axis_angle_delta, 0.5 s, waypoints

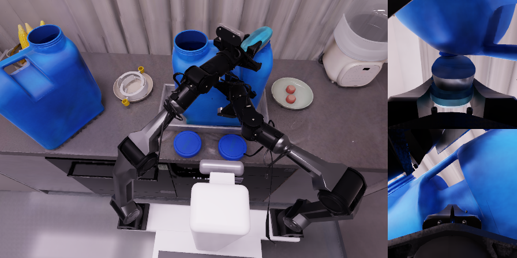R 391 -46 318, 97 24 -8, 17 -84 -51, 0. L 416 -102 429, 72 -69 1, 69 72 -1, 39. Camera -155 43 857, 52 3 -85, 4 -100 -1

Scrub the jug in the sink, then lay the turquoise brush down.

right position: 0.3 -0.2 -1.3; rotation: -0.41 0.81 -0.42 2.1
left position: -0.7 -1.1 -0.9; rotation: 0.62 0.40 -0.67 1.5; gripper: 0.0
